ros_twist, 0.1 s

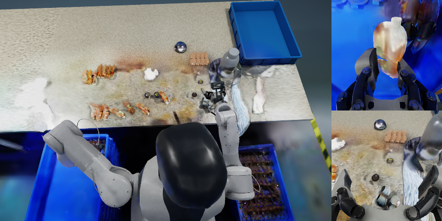R 555 -240 207, 96 15 -24, 15 -99 -3, 126. L 166 550 -53, 0 0 -100, -4 -100 0, 29. Camera -42 47 1202, 41 0 -91, -4 -100 -1

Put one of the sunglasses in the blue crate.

right_twist: {linear: {x: 0.000, y: 0.000, z: 0.000}, angular: {x: 0.00, y: 0.00, z: 0.00}}
right_gripper: {position: 0.126}
left_twist: {linear: {x: 0.006, y: 0.028, z: -0.053}, angular: {x: 0.00, y: 0.00, z: 0.00}}
left_gripper: {position: 0.022}
